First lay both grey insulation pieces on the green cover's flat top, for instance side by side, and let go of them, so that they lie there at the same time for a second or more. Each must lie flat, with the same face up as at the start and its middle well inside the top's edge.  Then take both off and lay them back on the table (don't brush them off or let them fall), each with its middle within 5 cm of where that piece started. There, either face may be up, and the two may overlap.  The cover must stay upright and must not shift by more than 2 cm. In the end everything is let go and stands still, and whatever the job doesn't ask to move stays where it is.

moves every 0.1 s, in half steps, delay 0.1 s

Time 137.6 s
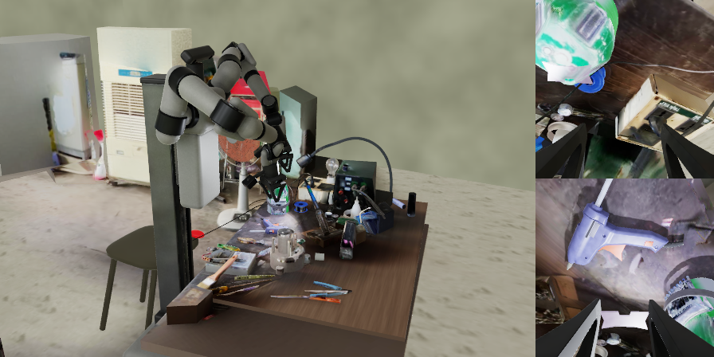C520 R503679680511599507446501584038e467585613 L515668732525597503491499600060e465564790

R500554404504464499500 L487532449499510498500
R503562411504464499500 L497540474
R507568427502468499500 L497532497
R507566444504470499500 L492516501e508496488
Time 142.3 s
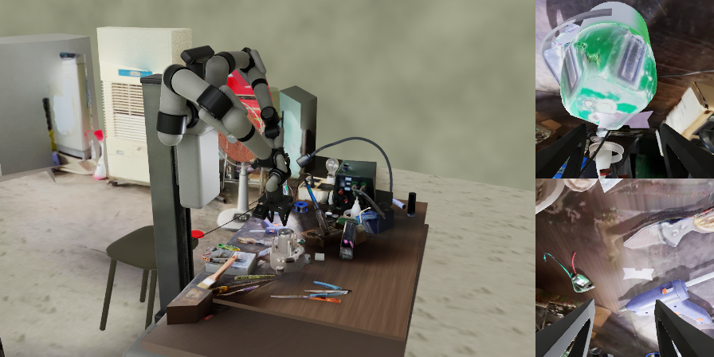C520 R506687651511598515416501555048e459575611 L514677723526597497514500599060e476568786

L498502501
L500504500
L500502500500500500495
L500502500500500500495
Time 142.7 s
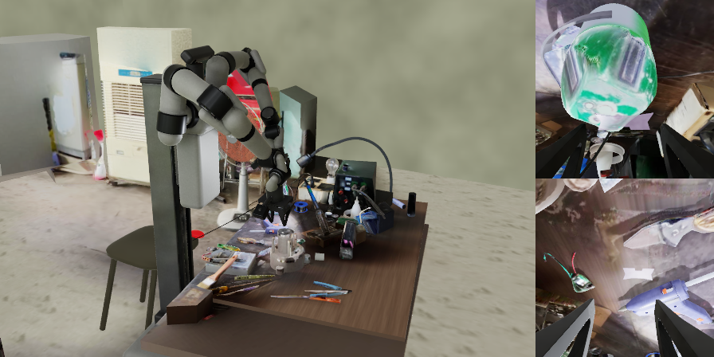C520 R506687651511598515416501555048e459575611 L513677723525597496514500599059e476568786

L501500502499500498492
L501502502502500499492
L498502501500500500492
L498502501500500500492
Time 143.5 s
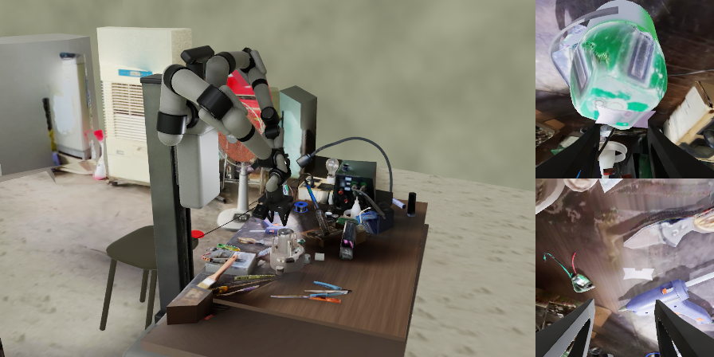C520 R506687651511598515416501555048e459575611 L514677722526596495515501599036e477568786

hold
hold
hold
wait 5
L499500503502500499528
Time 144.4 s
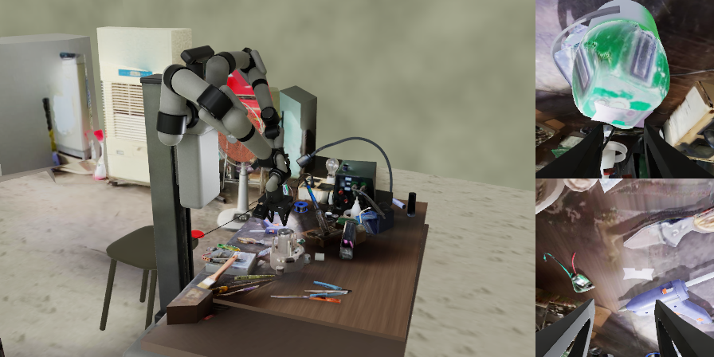C520 R506687651511598515416501555048e459575611 L514677722526596495515501599032e477568786

L501500502502500499528
L499500496498500501517
L504496494
L504496494
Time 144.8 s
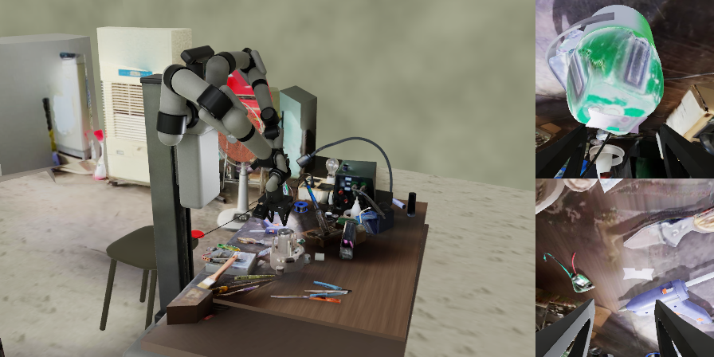C520 R506687651511598515416501555048e459575611 L513678723525597497514499599059e477568786

L504496494
L505496496
L503480497
L499466498
L502472499
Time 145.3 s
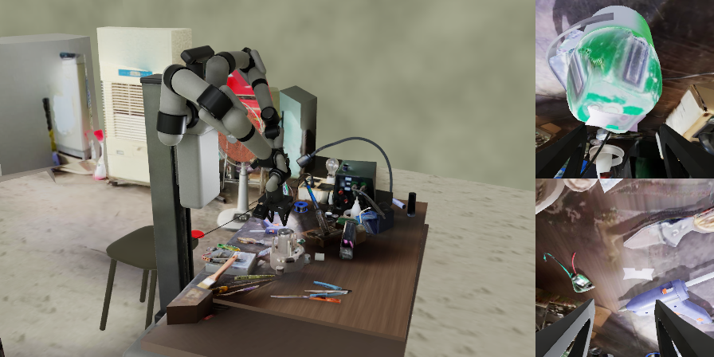C520 R506687651511598515416501555048e459575611 L513677724524597497514500599059e476568786

L502486495
hold
hold
hold
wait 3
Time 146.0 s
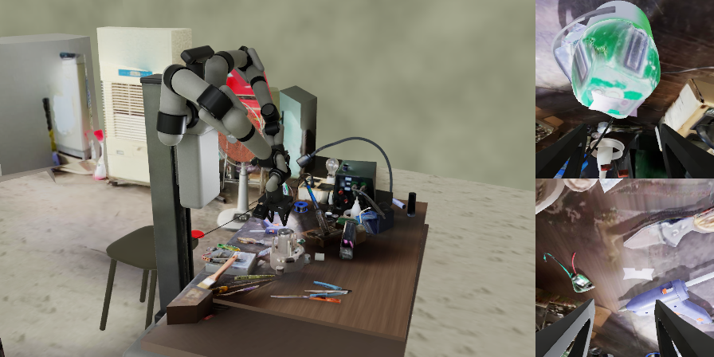C520 R506687651511598515416501555048e459575611 L513674723525597496514500599059e474567786

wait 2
L499502496500508500500
L496506495500516500500
L498508494499520498500
L497508493499522498500
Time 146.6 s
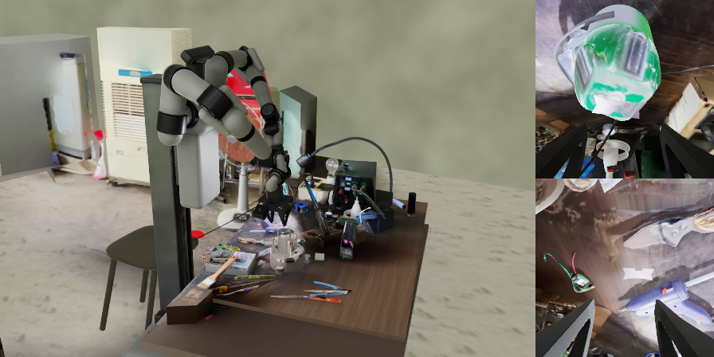C520 R506687651511598515416501555048e459575611 L512674722525597495521500598059e474567786

L497512497500520500500
L496514500500520500500
L496516500500516500500
L496518501501512502500
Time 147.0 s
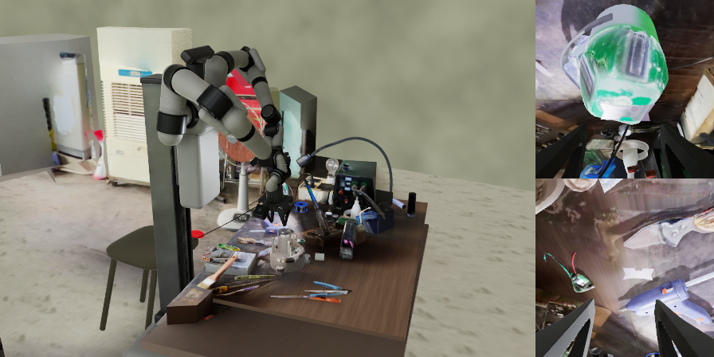C520 R506687651511598515416501555048e459575611 L512675721525596491534500594059e476567786

L498512501
L499508503
L499506503
L499506503
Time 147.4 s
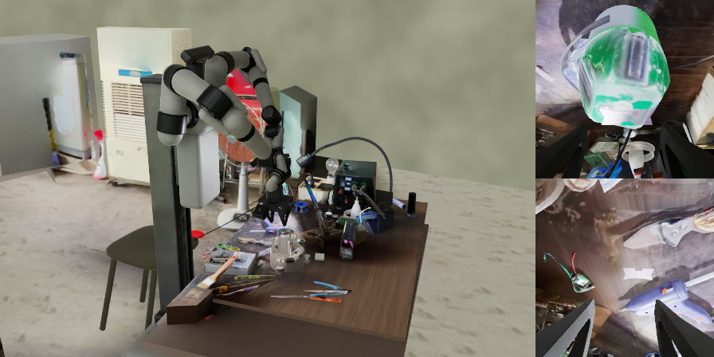C520 R506687651511598515416501555048e459575611 L512676721524597490538500592059e477567785

L497506503
L500506504
L500504504
L499504503
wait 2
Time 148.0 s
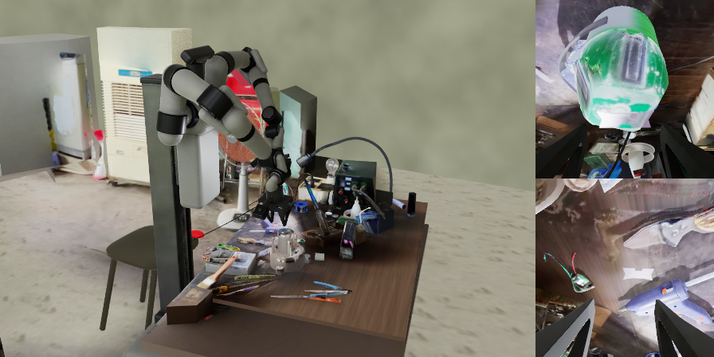C520 R506687651511598515416501555048e459575611 L512677721524597490538500592059e477568785

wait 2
L500502500
L498502501
L498502501500500500495
L499500498500498500495
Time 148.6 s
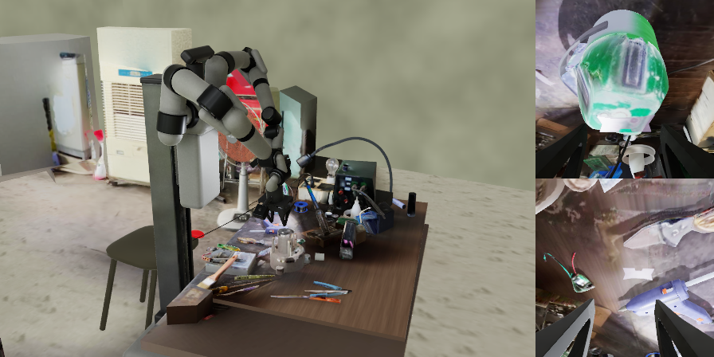C520 R506687651511598515416501555048e459575611 L511677721524597490539500592058e477568785

L499500498499498498492
L502500499499500498492
L498500501500500500492
L497500499500500500492
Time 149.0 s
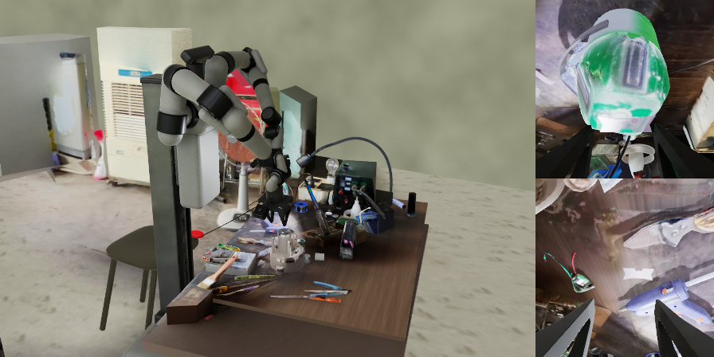C520 R506687651511598515416501555048e459575611 L512678721524597490538500592047e477568785

L499500498500500500492
L500500500500500500492
L500500500500500500495
L500500500500500500495
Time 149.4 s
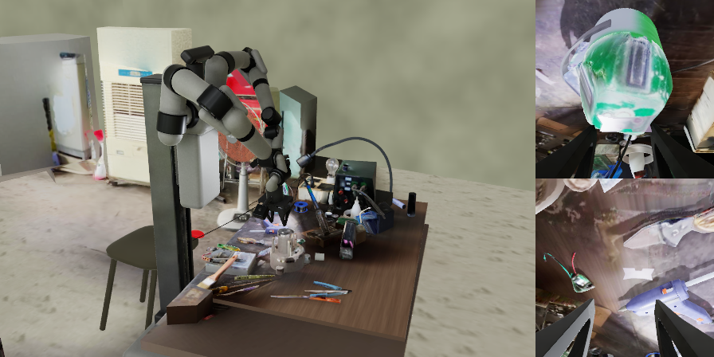C520 R506687651511598515416501555048e459575611 L511678721524597490538500592043e477568785

L500500500500500500506
hold
hold
hold
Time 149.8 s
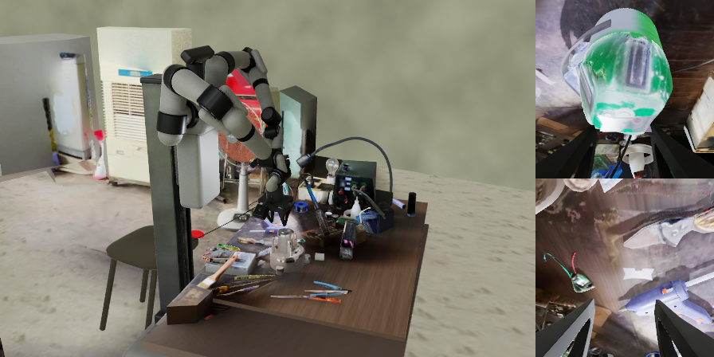C520 R506687651511598515416501555048e459575611 L511678721524597490538500592043e477568785

L500500500500500500517
L500500500500500500517
L500500500500500500512
hold
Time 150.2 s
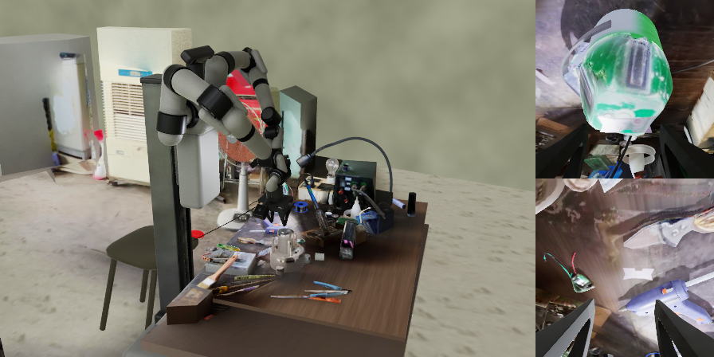C520 R506687651511598515416501555048e459575611 L511678721524597490538500592058e477568785

hold
hold
hold
L503498501
L504498500
L504498499
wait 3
L503498501
L503500501
L503500501500500500495
L503500501500500500495
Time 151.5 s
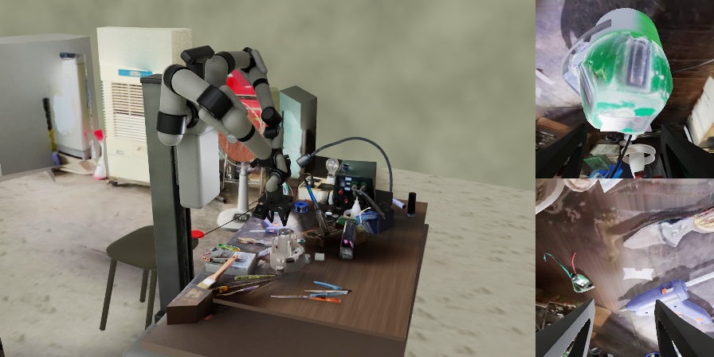C520 R506687651511598515416501555048e459575611 L512678721524597490538500592059e477568785

L503500501500500500492
L503500501500500500492
L500500500500500500492
L497500499500500500492
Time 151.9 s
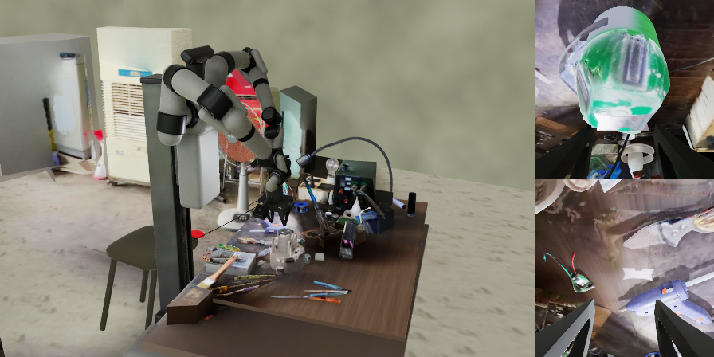C520 R506687651511598515416501555048e459575611 L512678721524597490538500592047e477568785

L499500498500500500492
L500500500500500500492
L500500500500500500492
L498502501500500500495
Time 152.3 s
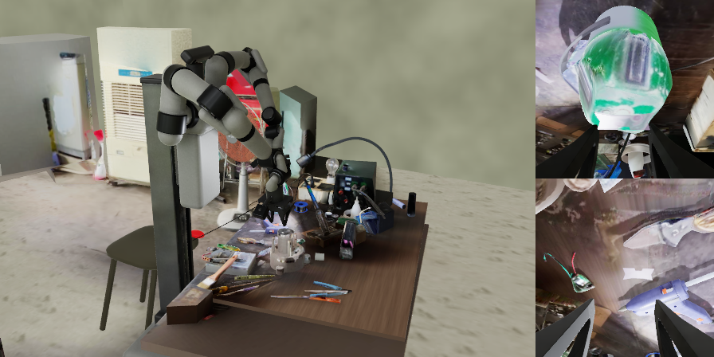C520 R506687651511598515416501555048e459575611 L512677721524597490538500592039e477568785

L498502501500500500493
L500500500500500500495
L500500500500500500495
L500500500500500500506
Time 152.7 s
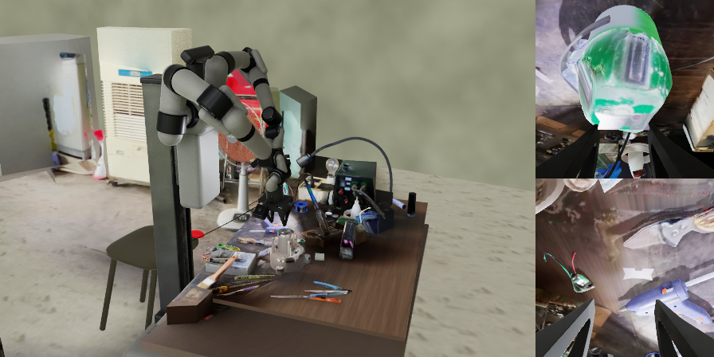C520 R506687651511598515416501555048e459575611 L512677721524597490538500592039e477568785

hold
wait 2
L500496500
L500490500
L502482499
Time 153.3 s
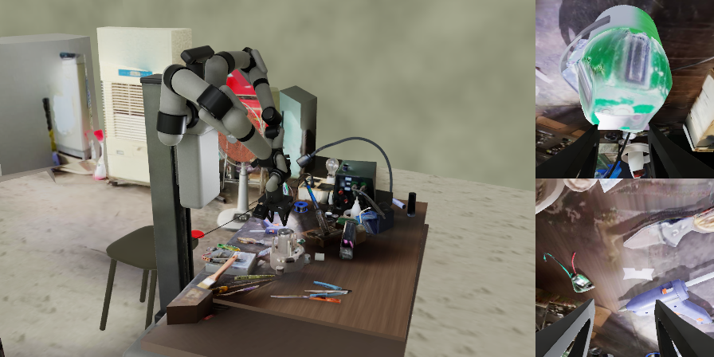C520 R506687651511598515416501555048e459575611 L512677721524597490538500592039e477568785

L504476499
L503482497
L502490495
L501496497
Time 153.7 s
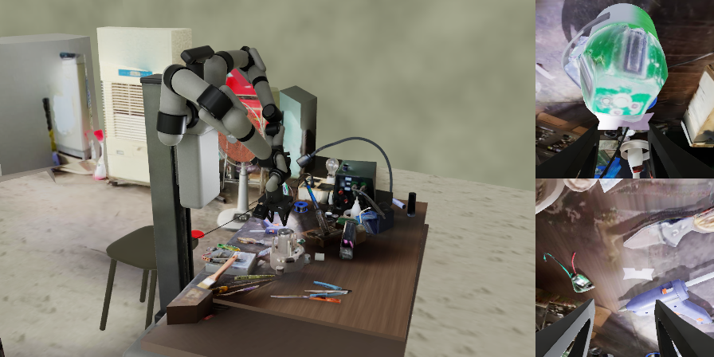C520 R506687651511598515416501555048e459575611 L512675721524597490538500592039e476567785

L501496497
L501496497
L501496497
L501496497
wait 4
L502488516500506500500
L504478533499512498500
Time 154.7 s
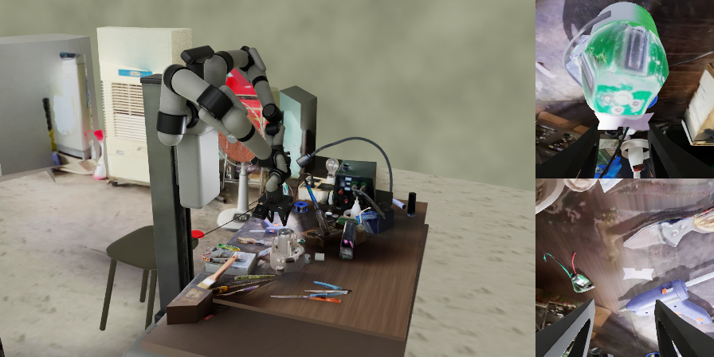C520 R506687651511598515416501555048e459575611 L512674722523597490539500592039e474566786

L505476554498524494500
L498484569498534494500
L490502581499540498500
L495516585499540496500
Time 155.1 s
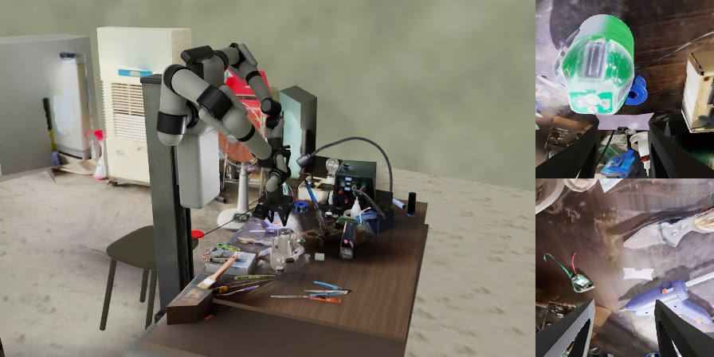C520 R506687651511598515416501555048e459575611 L511670731523596483558500581039e464564788

L491544572497542497500
L486566559497544497500
L487586533495548498500
L485596510494550500500
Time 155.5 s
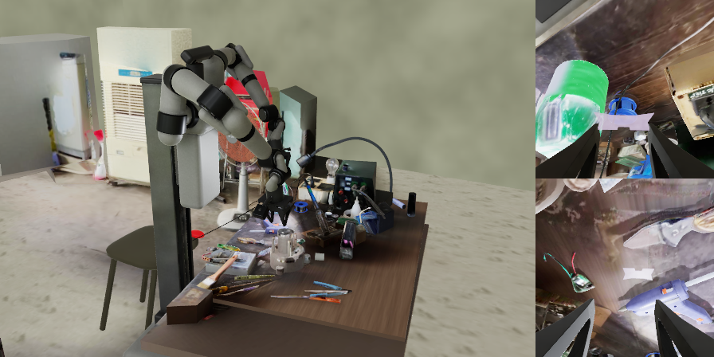C520 R506687651511598515416501555048e459575611 L511679745521594474580498560039e463565789

L488592490494548502500
L485586478494542502500
L487570477495528504500
L489558483499518503500
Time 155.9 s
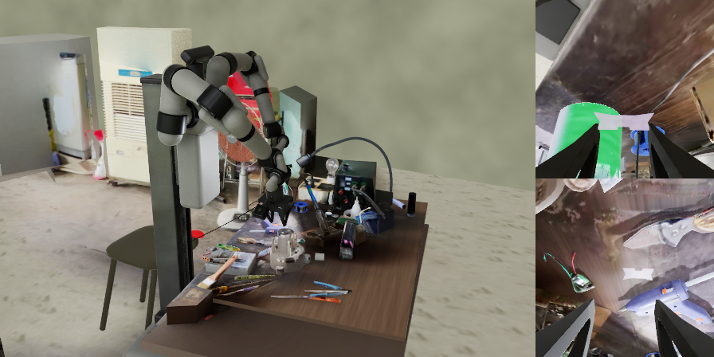C520 R506687651511598515416501555048e459575611 L511695742513593465594499534039e480572785

L494542489500508500500
L496532495
L492520496501502502514
L497510503500500500510
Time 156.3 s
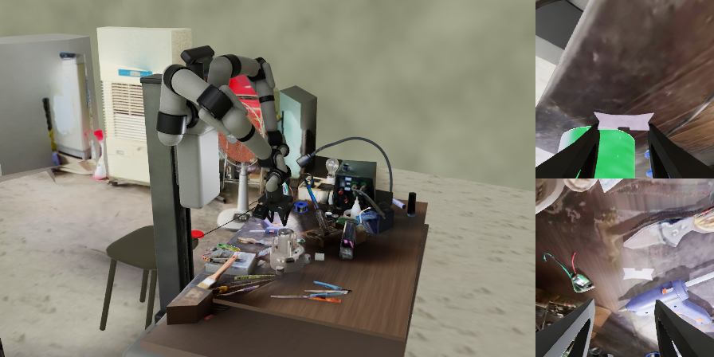C520 R506687651511598515416501555048e459575611 L509702740511593464596500529040e487577782

L501504504500500500506
L501504504
L501504504
L500504504
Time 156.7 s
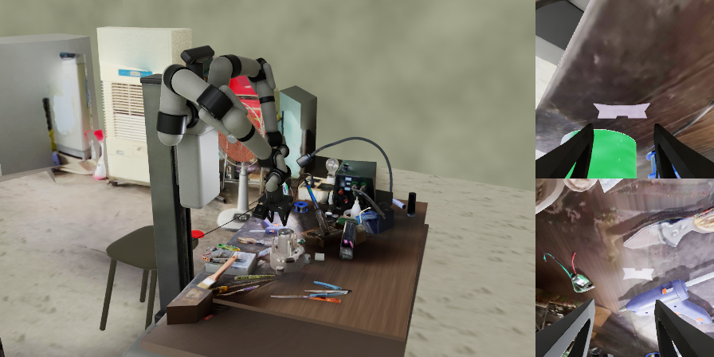C520 R506687651511598515416501555048e459575611 L509703740511593464596500528048e487577782

L498470511
L499438520
L503424525
L505430524
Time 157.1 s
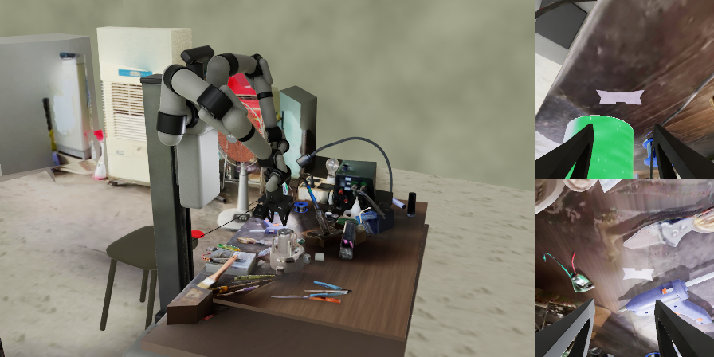C520 R506687651511598515416501555048e459575611 L509696743510593464596500529048e483573783

L502458510
L501484502
L493500498
L491502499
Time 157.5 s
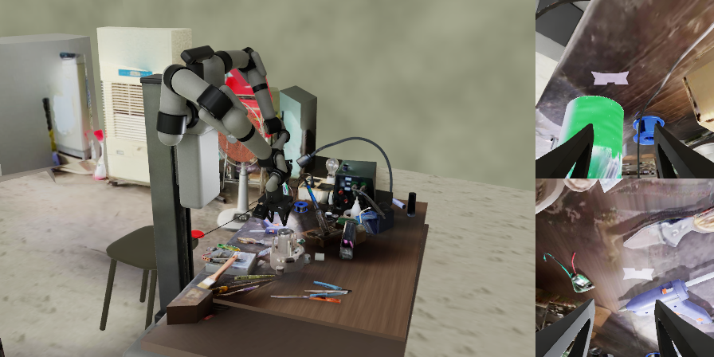C520 R506687651511598515416501555048e459575611 L511689745512593464595499530048e476567784

L491502499
L491500499
L493500498
hold
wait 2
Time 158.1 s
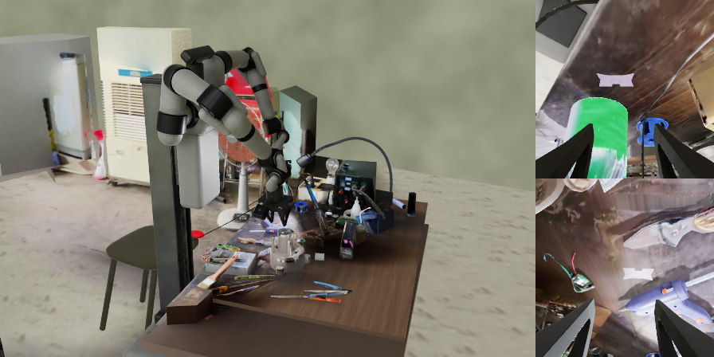C520 R506687651511598515416501555048e459575611 L510689745511593464596500529048e476567784

hold
hold
hold
hold
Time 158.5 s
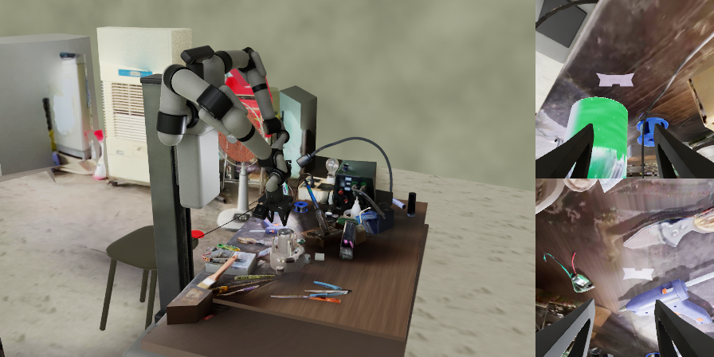C520 R506687651511598515416501555048e459575611 L510689745511593464596500529048e476567784

hold
hold
hold
hold
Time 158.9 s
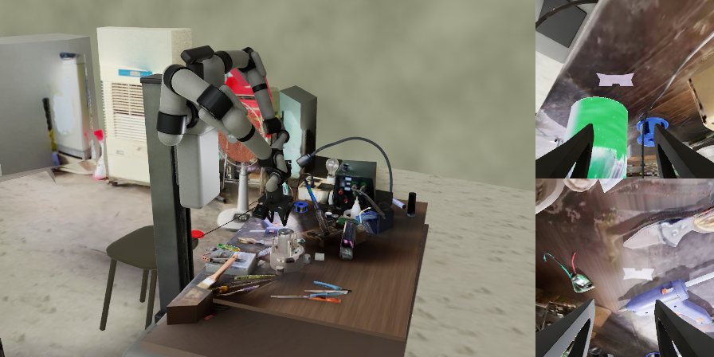C520 R506687651511598515416501555048e459575611 L510689745511593464596500529048e476567784

hold
hold
hold
hold
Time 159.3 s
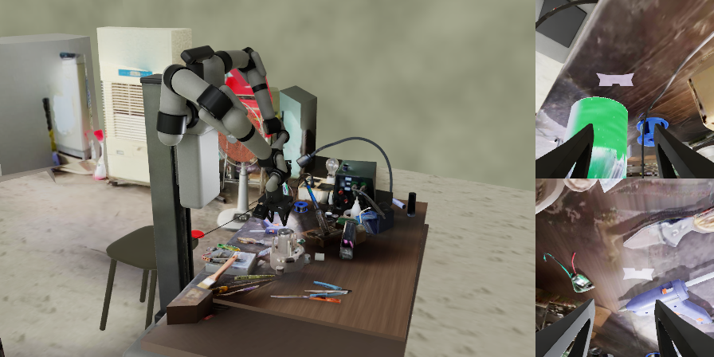C520 R506687651511598515416501555048e459575611 L510689745511593464596500529048e476567784

done
